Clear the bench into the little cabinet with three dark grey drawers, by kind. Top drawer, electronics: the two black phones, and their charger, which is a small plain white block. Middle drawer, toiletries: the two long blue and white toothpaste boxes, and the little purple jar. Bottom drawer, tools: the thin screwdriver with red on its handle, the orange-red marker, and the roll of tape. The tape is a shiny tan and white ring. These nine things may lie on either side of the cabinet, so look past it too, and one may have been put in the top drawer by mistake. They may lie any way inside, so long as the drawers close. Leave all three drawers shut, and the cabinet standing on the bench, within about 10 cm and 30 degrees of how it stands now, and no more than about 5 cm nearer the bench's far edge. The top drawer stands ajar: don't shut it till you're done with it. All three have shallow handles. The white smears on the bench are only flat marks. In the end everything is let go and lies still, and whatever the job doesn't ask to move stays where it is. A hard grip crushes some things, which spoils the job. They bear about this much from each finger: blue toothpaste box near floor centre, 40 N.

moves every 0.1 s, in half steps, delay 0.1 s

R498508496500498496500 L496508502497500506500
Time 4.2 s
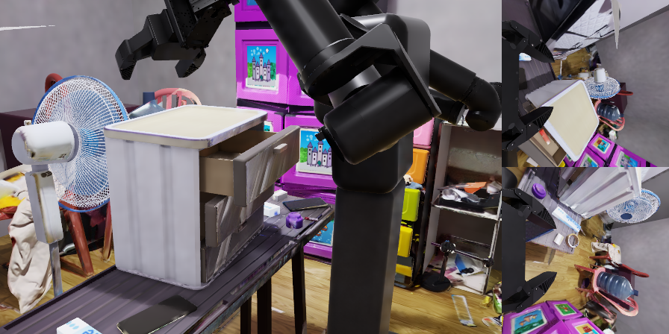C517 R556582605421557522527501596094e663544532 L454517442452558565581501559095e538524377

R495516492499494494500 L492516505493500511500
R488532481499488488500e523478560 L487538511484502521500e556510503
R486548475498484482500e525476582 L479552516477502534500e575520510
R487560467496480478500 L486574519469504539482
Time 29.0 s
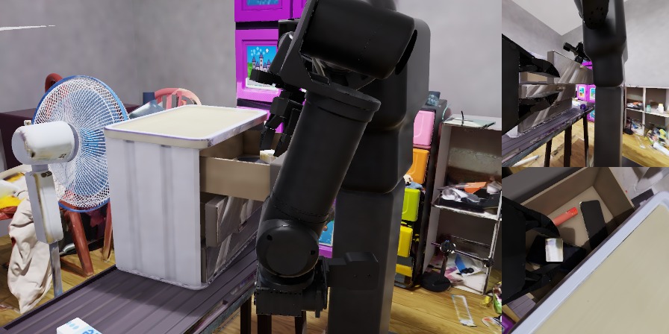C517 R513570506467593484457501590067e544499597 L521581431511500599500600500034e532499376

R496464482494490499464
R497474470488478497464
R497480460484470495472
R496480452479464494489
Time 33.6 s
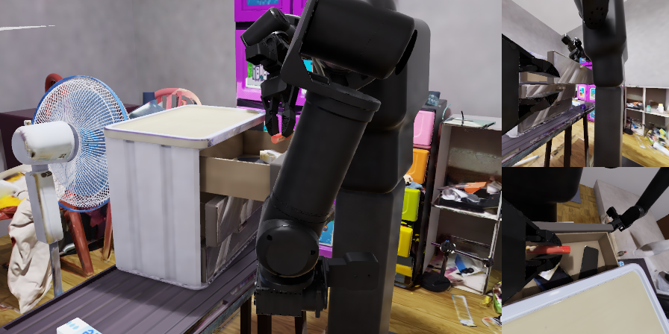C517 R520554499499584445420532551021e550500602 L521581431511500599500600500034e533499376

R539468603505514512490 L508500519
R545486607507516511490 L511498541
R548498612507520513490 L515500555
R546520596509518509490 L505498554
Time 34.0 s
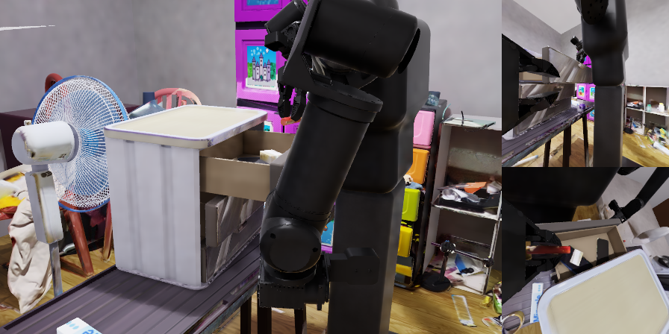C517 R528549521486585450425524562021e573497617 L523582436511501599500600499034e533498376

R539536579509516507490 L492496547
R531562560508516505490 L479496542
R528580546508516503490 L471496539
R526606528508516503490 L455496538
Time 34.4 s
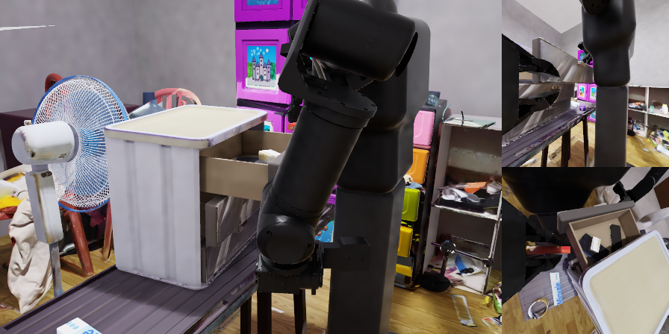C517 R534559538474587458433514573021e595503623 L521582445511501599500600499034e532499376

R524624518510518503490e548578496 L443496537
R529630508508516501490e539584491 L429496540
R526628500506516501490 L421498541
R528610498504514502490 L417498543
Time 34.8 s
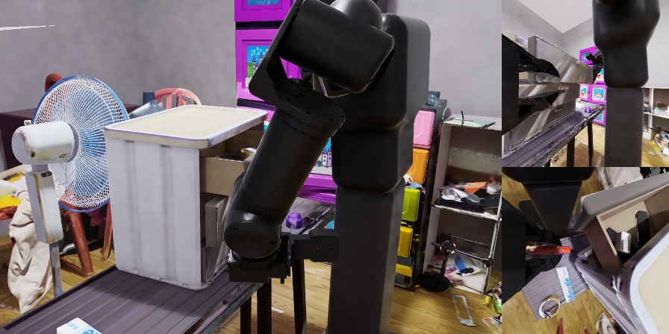C517 R536583543464588470443504582021e605516622 L509582453511501599501600499034e526503377

R528592494502512502490 L417498543
R520562494502508500490 L425498538
R518540495502504498490 L433498534
R504518498 L446498527
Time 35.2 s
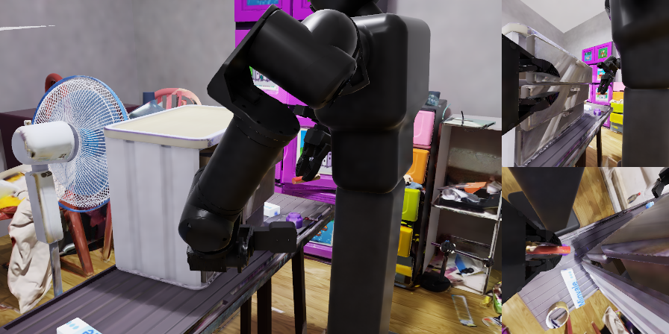C517 R540599543460588476449500586021e610524620 L493582461511501599501600499034e516507379

R504506498 L454498524
L465498517
L471498514
L479496510
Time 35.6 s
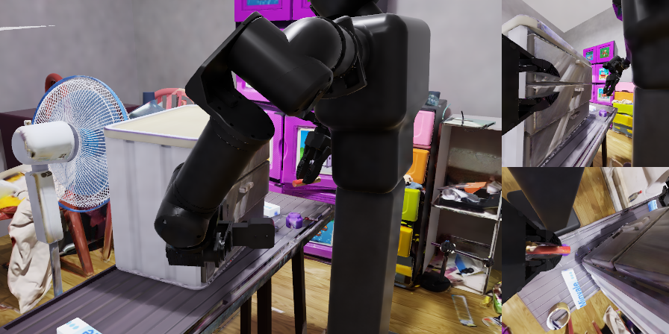C517 R540601543460588477449499586021e610526619 L485582464511501599501600499034e510509382

L483496509
L500496502
L514498495
L534504493
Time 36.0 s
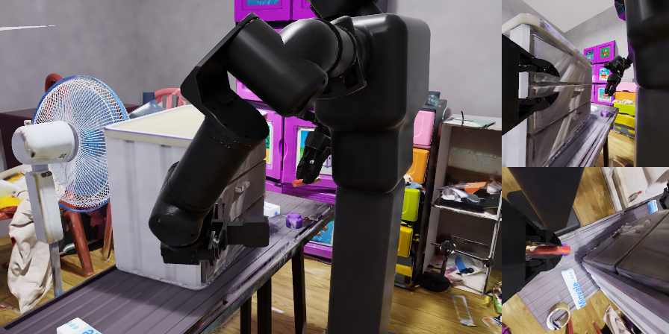C517 R540601543460589477449500586021e610526619 L483582465511501599500600499034e509509382

L548510494
L548530516502504498500
L540548541502506498500
L541560559500508498500
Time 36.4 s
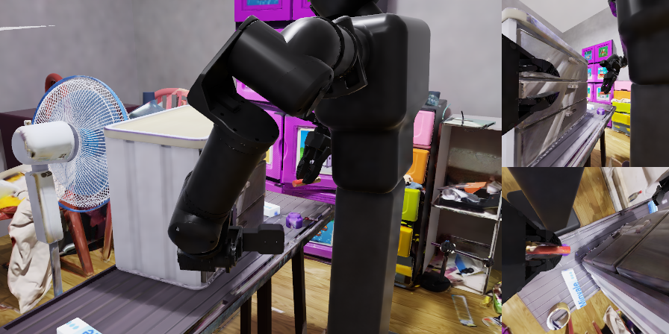C517 R540601543460589477449500586021e610525619 L491586466512500599499600500034e509510383

L544570565500508496500
L546572566500508496500
L548574564500508498500
L547574562500508496500
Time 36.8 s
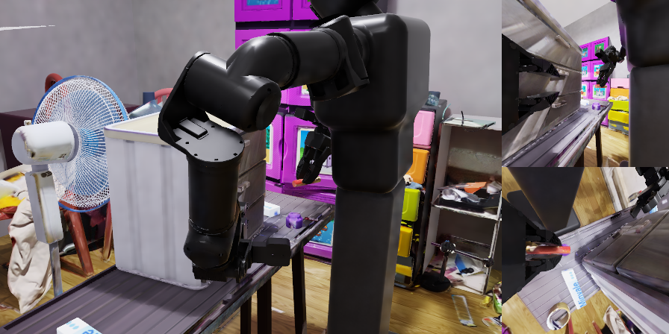C517 R540601543460589477449500586021e610525619 L498600480516500599499600500034e494519393

L547572560500508496500
L538560547498508498500
L529544538500506498500
L508524525
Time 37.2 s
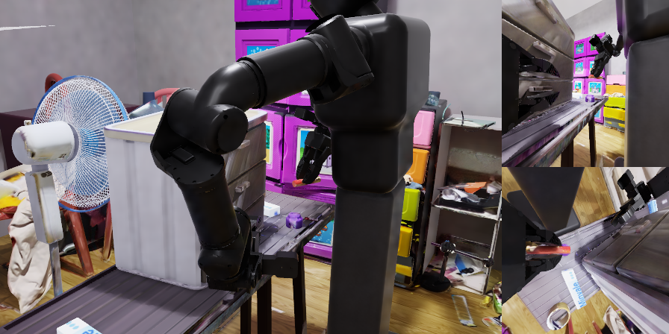C517 R540601543460589477449500586021e610525619 L505613491521500598500600500034e485530406

L495510514
L493502507
L500500504
L502498504
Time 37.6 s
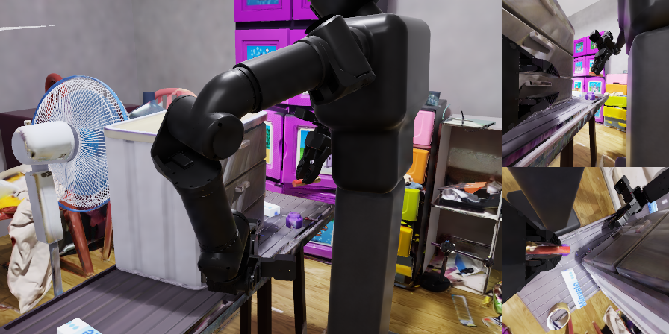C517 R540601543460589477449500586021e610525619 L505615494522500598500600500034e483533410

L502498504
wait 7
L494500504
L489500511
L479500518
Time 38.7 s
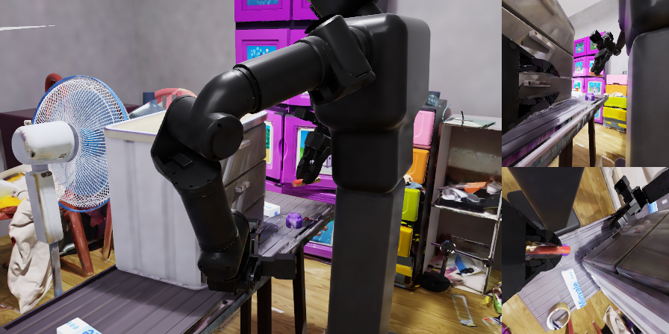C517 R540601543460589477449500586021e610525619 L505615495522500598501600500034e483533411

L470500525
L474500522500500502492
L479500518500500502492
L489500507498500502468
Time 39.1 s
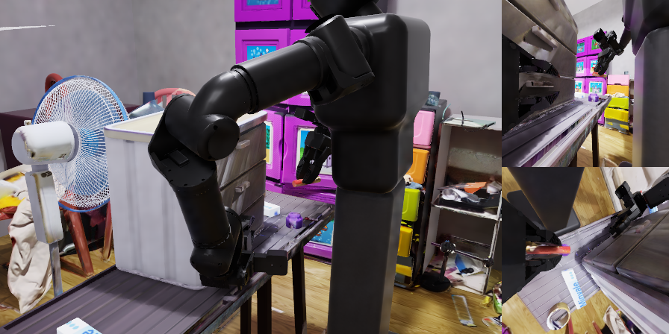C517 R540601543460589477449500586021e610525619 L501615499522499598501600500031e482534413

L492500503498500502472
L496498500500500500482
L498498498500500500489
L498498498500500500489
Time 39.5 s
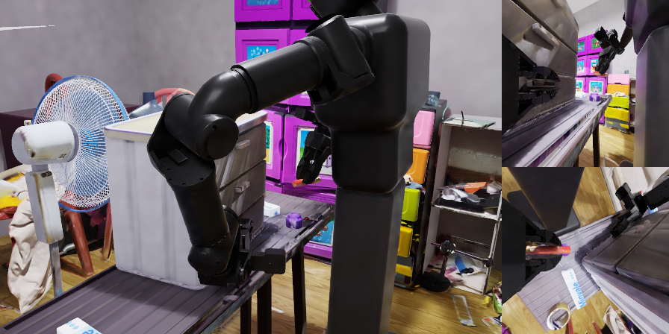C517 R540601543460589477449500586021e610525619 L500615500522501598501600499012e481533413

L496498498500500502489
hold
L498498500
L506498496
L513500493
L535498483
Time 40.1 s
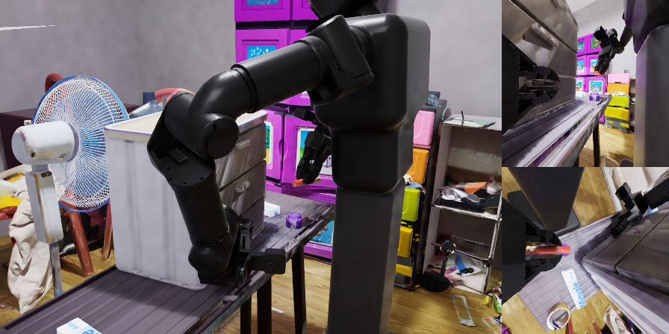C517 R540601543460589477449500586021e610525619 L500615499522501598500600499012e482533412

L552498476
L573498466
L583498463
L589498460
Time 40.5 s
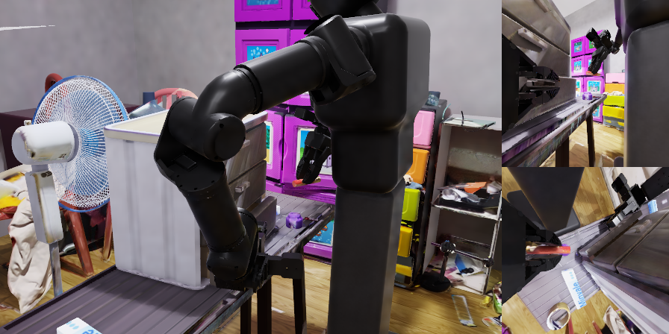C517 R540601543460589477449500586021e610525619 L511615494522501598499600499012e484534409

L587498461
L589500460
L589500460
L581498463
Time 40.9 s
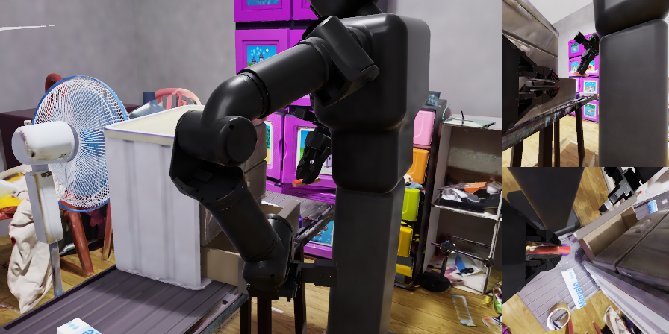C517 R540601543460589477449500586021e610525619 L527615487522501598498600500012e489536405

L572498468
L550500478
L535500485
L521500492
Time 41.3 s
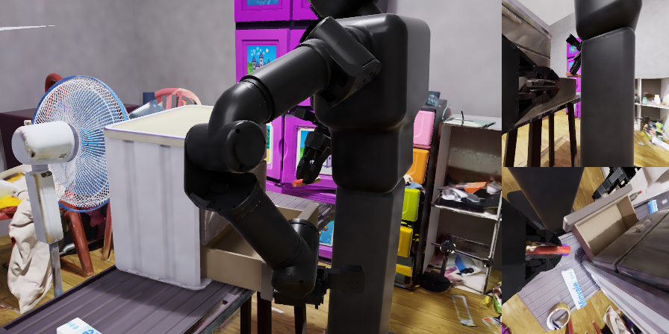C517 R540601543460589477449500586021e610525619 L538615482521501598499600499012e492538403

L514500497
L510500497
L508500497
L508500497
L508500497
L508500499
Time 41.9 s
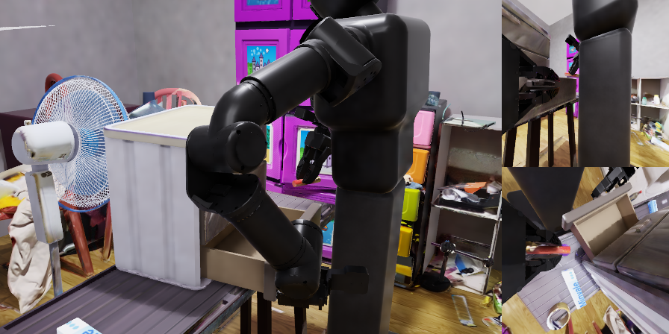C517 R540601543460589477449500586021e610525619 L539615481521501598499600500012e492539403

L506500499
hold
hold
hold
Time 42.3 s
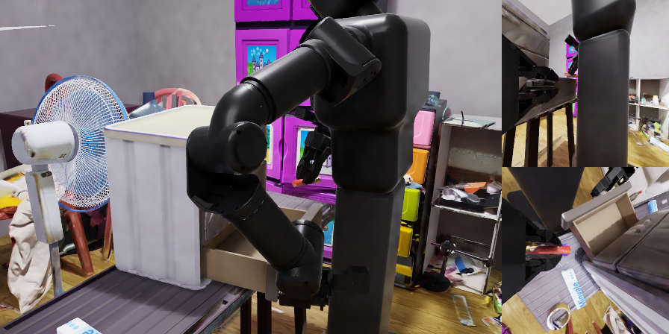C517 R540601543460589477449500586021e609526619 L540615481522501598500600499012e492539403

hold
R493500489498500500490
R488502479
R472502454494500501490
R462504435492498501490
R446506412492498501490
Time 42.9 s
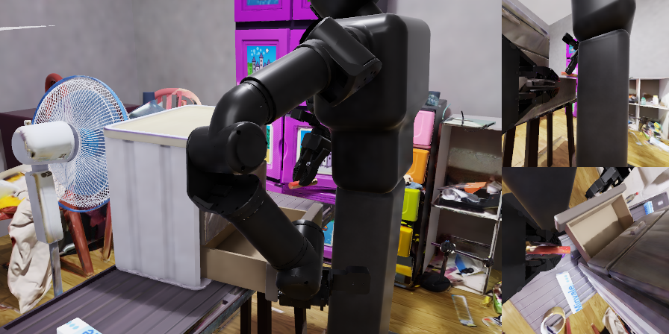C517 R536601537459588474449502586021e602531618 L540615481522501598500600499012e492539403

R439510395490500501490
R439520395492500501490e404586434
R448532404e419580424
R458542425
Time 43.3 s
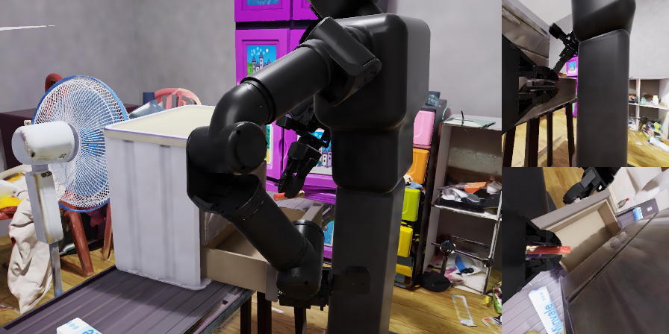C517 R523604517458586470449505586021e583545608 L540615481522501598500600499012e492539403

R469552446502502498490
R483574467508502497490
R490588479510500497490
R499578492508498495490
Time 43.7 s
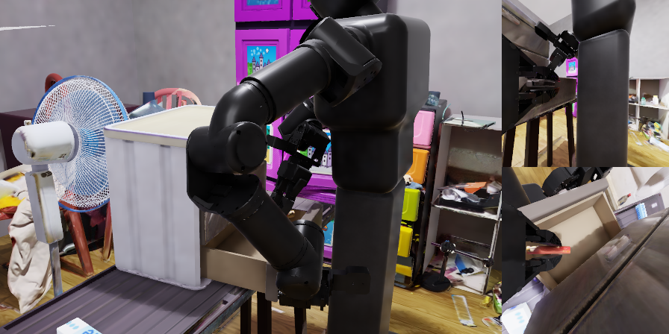C517 R517616507458587473450503587021e574554597 L540615481522501598500600499012e492539403

R504560498506498498490e508526475
R502538500e513520483
R506522496
R500508498500500500514
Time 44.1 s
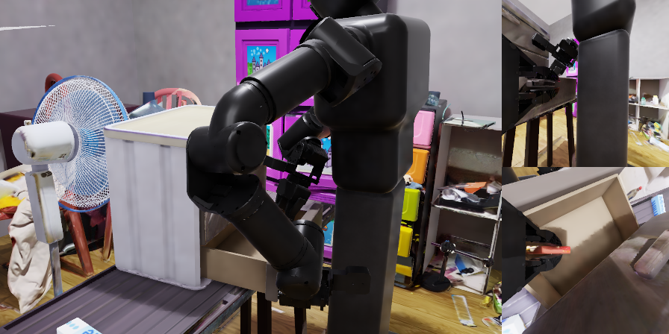C517 R517626507460588476449500586021e575558593 L540615481522501598500600499012e492539403

R502502498500500500512
R502500498500500500509
hold
hold
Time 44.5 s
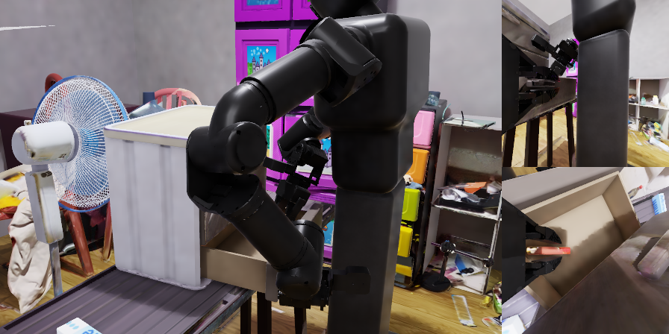C517 R517627507460588476450500586031e575559593 L540615481522501598500600499012e492539403

hold
R500490498
R500478498
R497454512498506504500
R494436525499512510500
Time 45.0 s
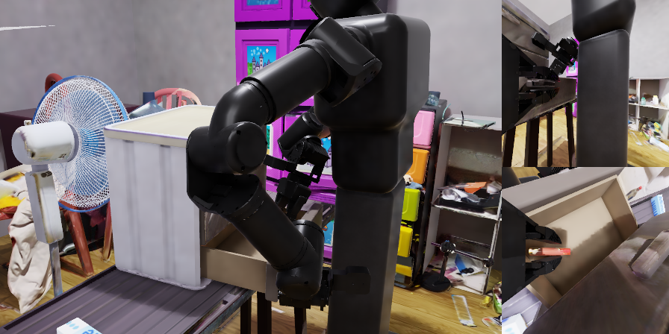C517 R517624507459588476450500587031e576558594 L540615481522501598500600499012e492539403

R498428544497518512500
R507426554495520512500
R512442569497524510500e575486538
R518458575499524508500e581486533
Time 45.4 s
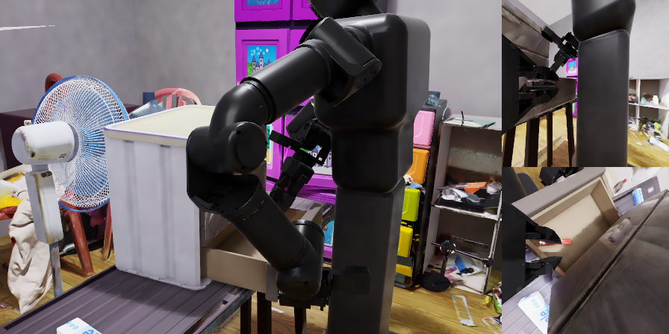C517 R517611517450584481463498593031e584554601 L540615481522501598500600499012e492539403

R518478591501528506500
R515488601500530504500
R507500608500532502500
R499508612502532502500
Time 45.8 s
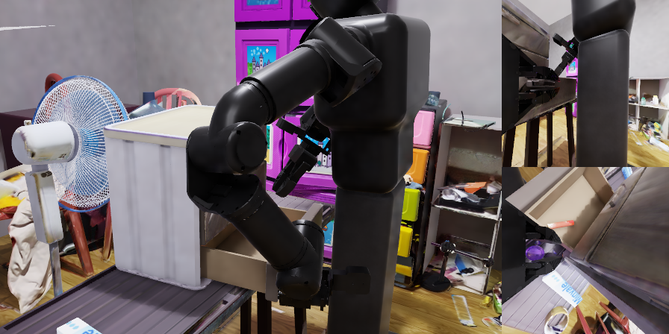C517 R521607536444582492483497598031e601549608 L540615481522501598500600499012e492539403

R490514617502532500508
R482516622500532498508e547472510
R477518626500534498508e539478507
R475520629500536500500
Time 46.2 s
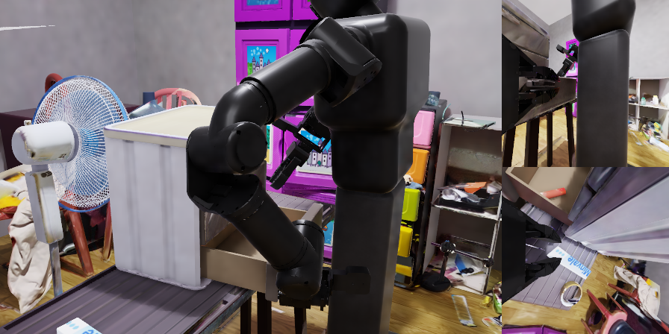C517 R518609560444583505506498600037e612542612 L540615481522501598500600499012e492539403

R475520629500536500500
R475520631500534500500
R473518631500534500500
R475516631500534502500
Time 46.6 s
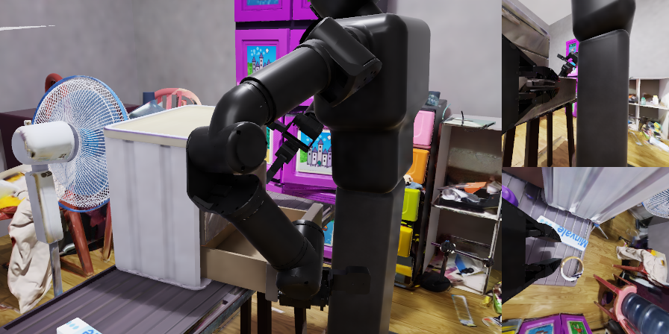C517 R513614585447583518530499595040e615538613 L540615481522501598500600499012e492539403

R476514616500530502500
R481514604500528502500e498512494
R482512576500520502500e497516492
R490516553498514502500
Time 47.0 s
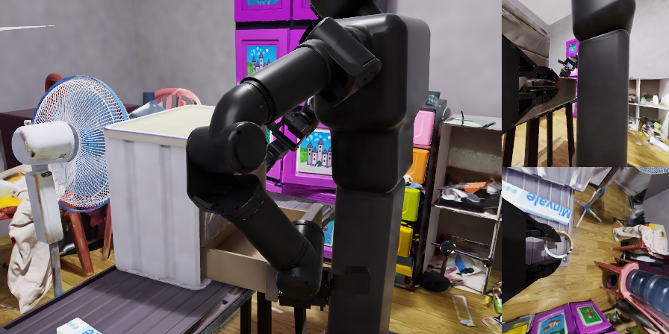C517 R509616606450582528548499588040e615538614 L540615481522501598500600499012e492539403

R496520526498506500500
R499524510
R500516500
R502508500
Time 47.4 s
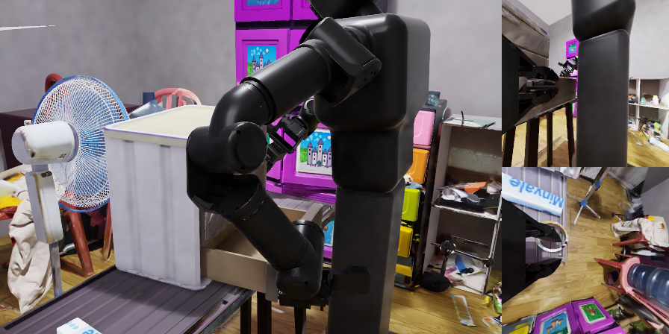C517 R507620613452582530553500585040e614540613 L540615481522501598500600499012e492539403

hold
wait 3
R500512500
R500524500
R502536500
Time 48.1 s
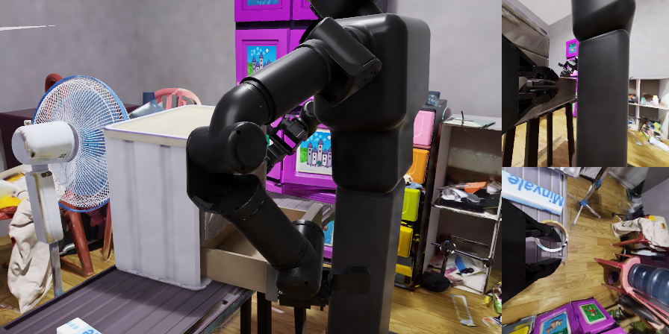C517 R507621613451582530553500585040e614541612 L540615481522501598500600499012e492539403

R500540502
R502534500502502500485
R502526500502502500485
R504516498500500500463
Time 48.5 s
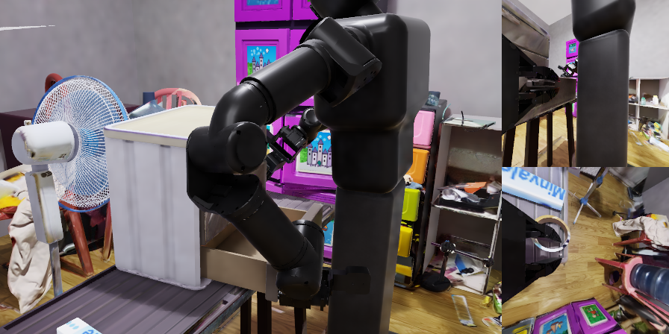C517 R507629613451582531553500585033e612544611 L540615481522501598500600499012e492539403

R502506500500500500470
R502502500500500500482
R502500500500500500490
R504490498500500498490
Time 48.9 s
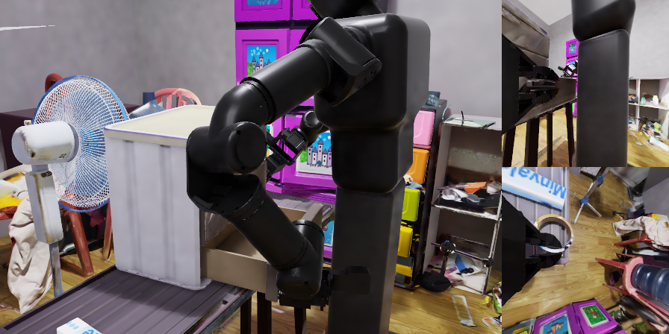C517 R507630613451582531553500585011e613545610 L540615481522501598500600499012e492539403

R504478496500498498490
R510464479498492500490
R521458464498486500490
R521468462498486500490
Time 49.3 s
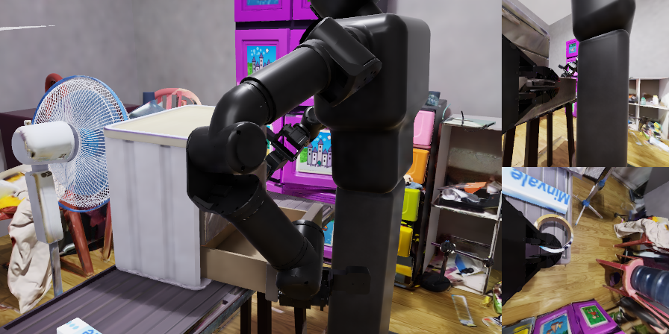C517 R510626610451582528550500587011e614542611 L540615481522501598500600499012e492539403

R514478471498490500490
R507488485
R502496496
hold
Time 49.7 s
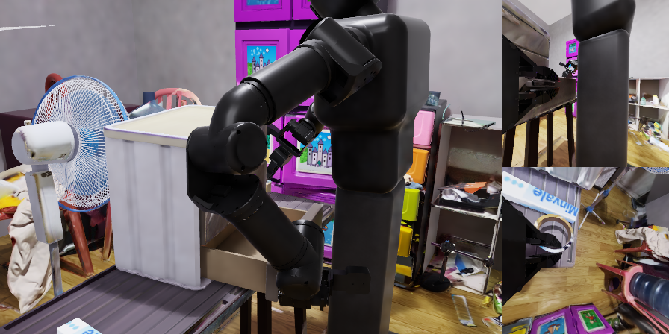C517 R512622605450583525545501589011e617539613 L540615481522501598500600499012e492539403

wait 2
R503492492500498500490
R509486483498494500490
R517474458498488498490
R525466442498482498490
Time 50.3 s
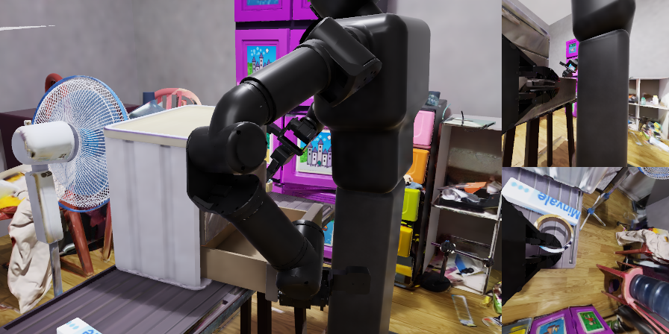C517 R514620602449583523542501591011e619537613 L540615481522501598500600499012e492539403

R529460409496476498490
R537462391496472498490
R538462374496468498490
R540464376498468498490
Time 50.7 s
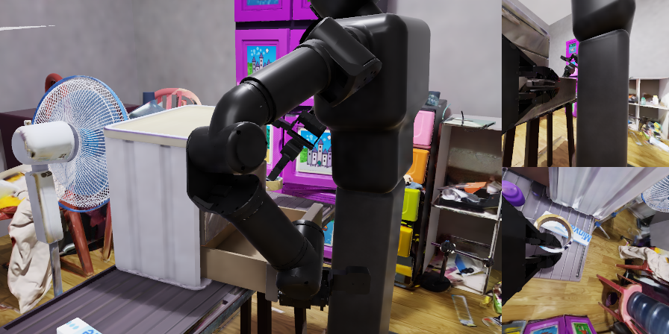C517 R520613584447584512526503597011e621534614 L540615481522501598500600499012e492539403

R531464373496468500490
R528466375496470500490e495534486
R516470378494472504490e484550479
R504472381493474507490
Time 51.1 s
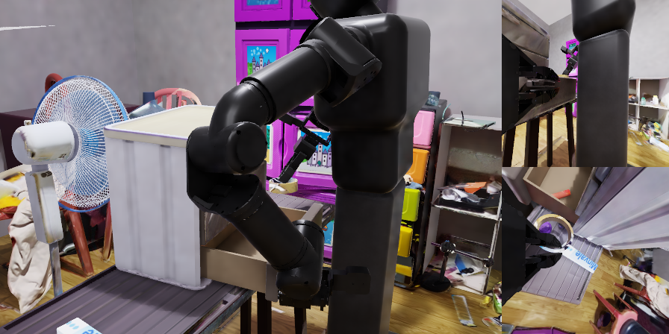C517 R526606559446584498504504600011e620538612 L540615481522501598500600499012e492539403

R486478383495478508490
R472482380495478508490
R460494383495480508490
R453504390499482508490e430586430
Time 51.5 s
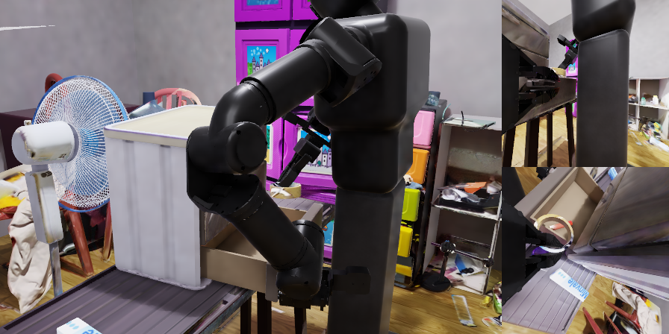C517 R522602535443581486488508599011e610552605 L540615481522501598500600499012e492539403

R451522392501484508490e431580418
R449534394501486506490
R453546396504484502490
R449550398506484501490
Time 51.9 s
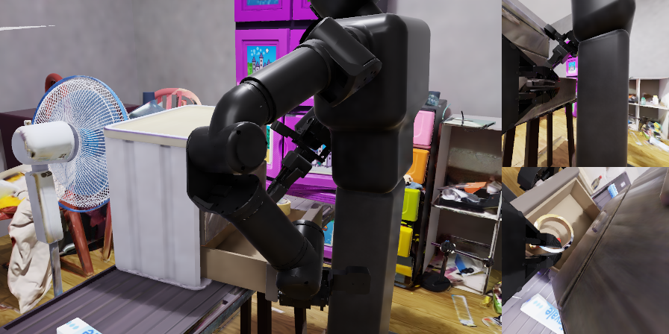C517 R512607513440578481476506597011e596566589 L540615481522501598500600499012e492539403

R454552402508486501490e436534413
R460552405508486499490e441526415
R472550406505484494490
R477548414507484493490
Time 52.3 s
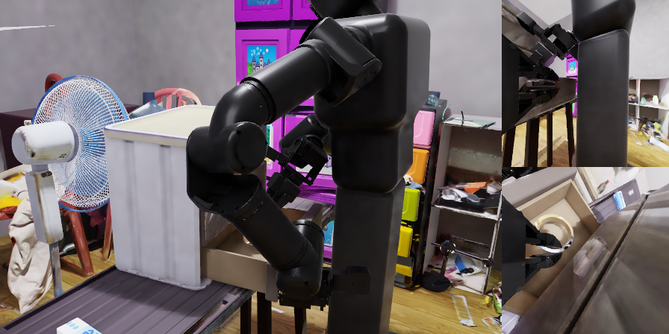C517 R502617493442579478466501594011e582572573 L540615481522501598500600499012e492539403

R483536435505486494490
R492530453503488492490
R494522478504494496490
R497516490
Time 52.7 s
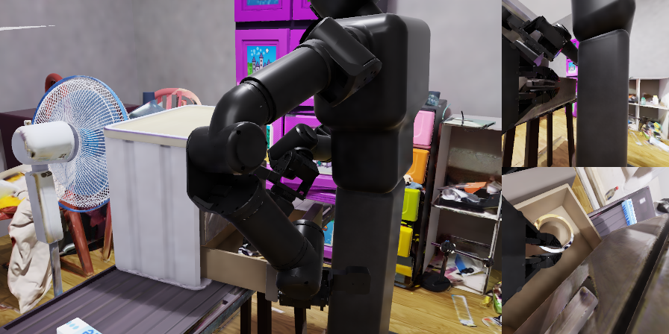C517 R499624481448582475458500591011e573572563 L540615481522501598500600499012e492539403

R500510498500500500514
R500502498500500500511
R500500500500500500509
hold
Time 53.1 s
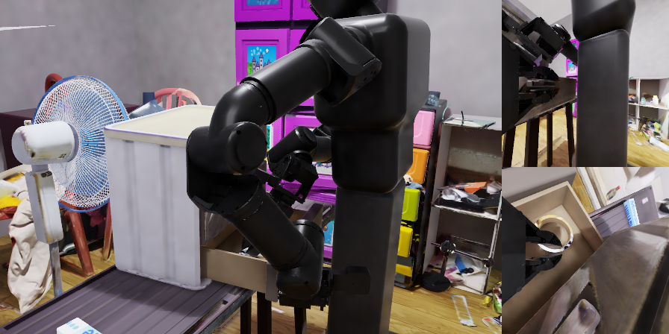C517 R499625480448582476457500590019e572572562 L540615481522501598500600499012e492539403

hold
hold
R502488500
R502478500
R507462509494502502500
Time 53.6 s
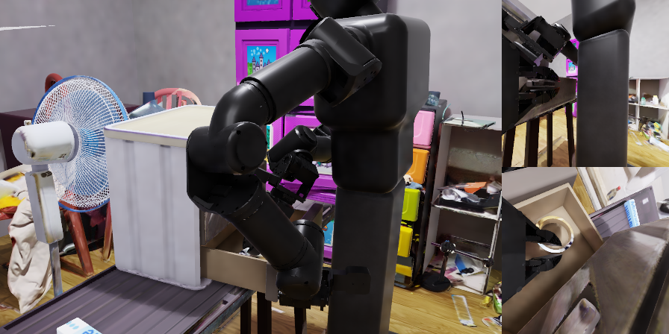C517 R500624480449582476457500590020e573572563 L540615481522501598500600499012e492539403

R513452517490506503500
R528450544488510499500
R539450561486510497500
R546458588490514495500
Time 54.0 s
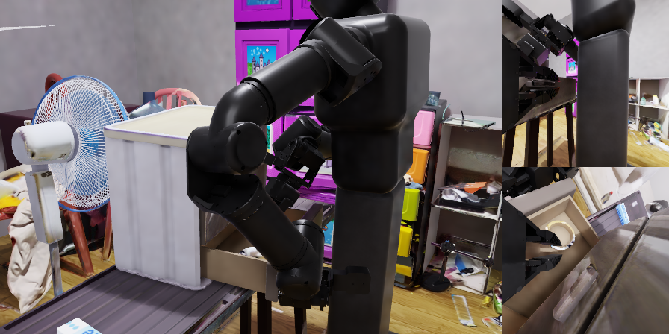C517 R504615486448581472461507592020e579573569 L540615481522501598500600499012e492539403

R550462598489518493500
R553470606493522491500
R555474610495524490500
R553480604497526490500
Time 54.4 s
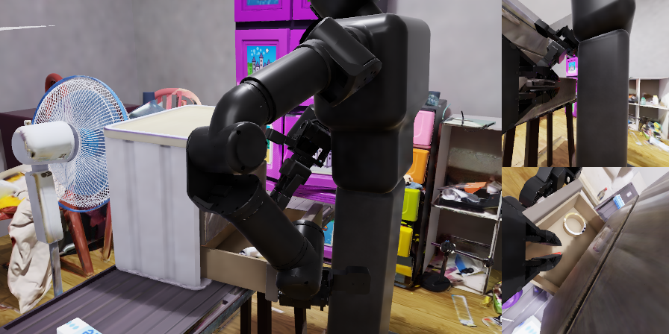C517 R516608506450582474474515596020e594570583 L540615481522501598500600499012e492539403

R552488598499526490500
R554500590501528490500e587472529
R554512588505530488500e588472519
R563532583507536485500
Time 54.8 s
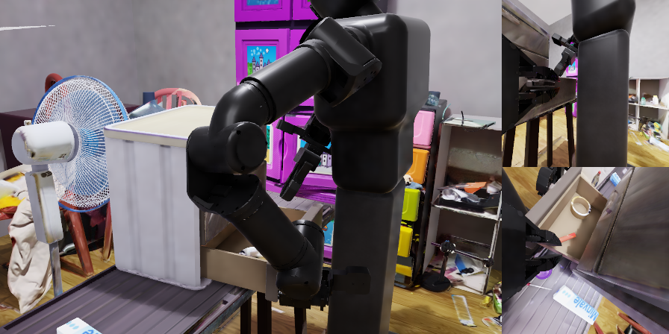C517 R527607526452586484495516599020e612564592 L540615481522501598500600499012e492539403

R568546589511540485500
R573554578513540483500
R566554569513538485500
R552546548511528489500
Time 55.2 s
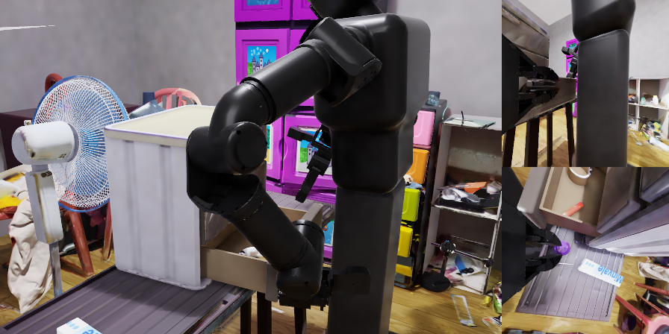C517 R540616544460591504524507597020e627558594 L540615481522501598500600499012e492539403

R541540535509522491500
R521534516504512496500
R510532505
R504518502e507506487
